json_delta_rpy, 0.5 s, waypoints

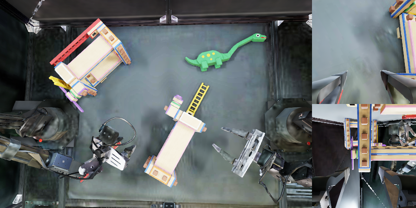R -43 -162 175, 48 87 -7, -88 48 1, 53. L -71 159 63, 33 -50 -80, -48 -82 31, 52. Camera -6 5 862, 10 6 -99, 0 -100 -6

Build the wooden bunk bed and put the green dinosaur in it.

{"right": {"rotation": {"roll": 0.0, "pitch": 0.0, "yaw": -0.1}, "grip": 0.89}, "left": {"position": {"x": -32.4, "y": 90.8, "z": 19.9}, "rotation": {"roll": 9.9, "pitch": -22.5, "yaw": -5.5}, "grip": 0.88}}
